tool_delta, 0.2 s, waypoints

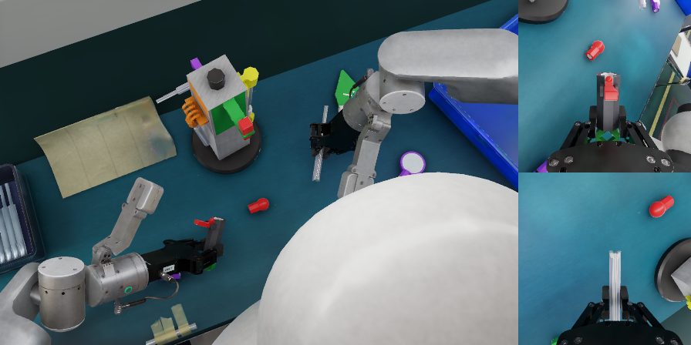R 107 959 304, -33 94 -11, -94 -31 12, 12. L -81 958 137, 71 62 33, 70 -58 -42, 24. Camera 1034, 0 96 27, 100 0 0

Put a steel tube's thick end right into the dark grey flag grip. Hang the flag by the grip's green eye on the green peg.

R509516497495501478488 L514535548490515482476
